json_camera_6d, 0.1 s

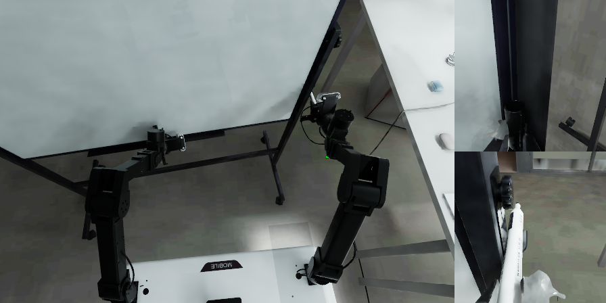R 344 -191 936, -17 -76 63, 98 -16 7, 15. L -287 -46 1052, -13 -30 94, 13 94 32, 13. Camera 865, -2 -44 -90
{"right": {"position": [0.344, -0.191, 0.936], "rotation": [-0.049, -0.633, -0.773, 0.984, -0.162, 0.070], "gripper": 0.015}, "left": {"position": [-0.287, -0.046, 1.052], "rotation": [0.984, -0.160, 0.083, 0.126, 0.940, 0.318], "gripper": 0.013}}

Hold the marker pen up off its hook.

{"right": {"position": [0.345, -0.194, 0.932], "rotation": [-0.049, -0.626, -0.779, 0.985, -0.161, 0.068], "gripper": 0.000}, "left": {"position": [-0.287, -0.046, 1.052], "rotation": [0.983, -0.161, 0.082, 0.128, 0.939, 0.319], "gripper": 0.000}}
